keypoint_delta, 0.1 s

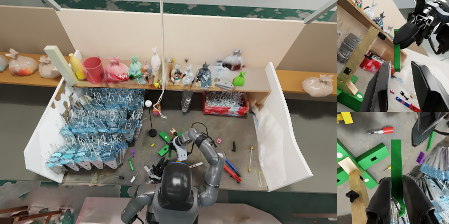R 18 930 377, -41 91 0, -85 -38 -36, 13. L -14 964 324, 50 -48 72, 51 -52 -69, 25. Camera 1120, 0 83 56, 100 -1 0

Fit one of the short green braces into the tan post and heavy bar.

R502497507478491506499499517 L501501501506503498500507503
